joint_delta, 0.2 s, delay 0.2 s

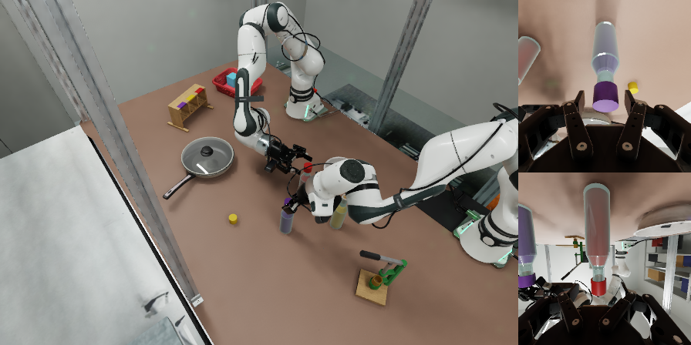R joints -20 36 42 -130 81 112 23, 371 -91 181, -28 96 -1, -96 -28 -1, 88. L joints -20 29 -24 -104 -14 156 -133, 547 5 185, 14 -48 -86, 96 28 0, 59. Camera 1019 443 1100, -39 -52 -76, -80 61 0

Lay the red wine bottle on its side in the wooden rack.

R502506497503502502499499 L516448496484480463509499
